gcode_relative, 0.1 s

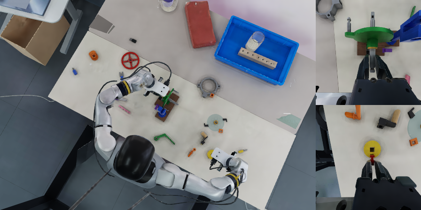R 161 -336 40, 4 36 -93, 99 -16 -1, 7. L 327 40 80, -5 -48 -88, -99 13 -2, 12. Camera 49 -72 1468, 16 7 -98, 40 -91 0

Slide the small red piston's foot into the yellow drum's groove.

T1 G91 G1 X1.0 Y0.6 Z-0.6 A0.8 B-0.2 C0.0 S0.0
T2 G91 G1 X0.0 Y0.0 Z0.0 A0.0 B0.0 C0.0 S0.0
